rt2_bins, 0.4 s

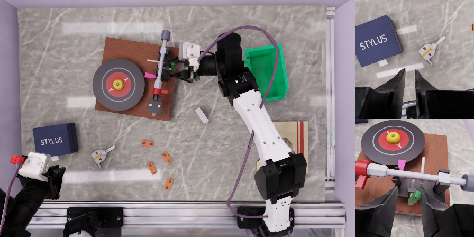R 511 25 137, 5 98 -21, 100 -5 1, 34. L 216 344 192, 62 -13 -77, -21 -98 0, 14. Camera 359 1 856, 0 1 -100, 0 -100 -1

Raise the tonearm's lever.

0 128 128 128 128 128 128 154 128 128 128 128 128 128 212
